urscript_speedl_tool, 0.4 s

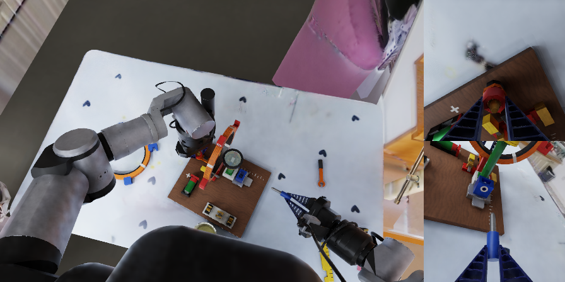R 230 827 146, -64 44 64, 42 -50 76, 15. L -46 870 298, 0 100 0, 86 0 51, 27. Camera 915, 0 93 37, 100 0 0

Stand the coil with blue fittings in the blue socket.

speedl(in_tool([0.000, 0.000, 0.000, 0.00, 0.00, 0.00]), a=5) # right
rq_move(255) # right
speedl(in_tool([-0.002, -0.004, -0.033, 0.00, 0.00, 0.00]), a=5) # left
rq_move(165) # left
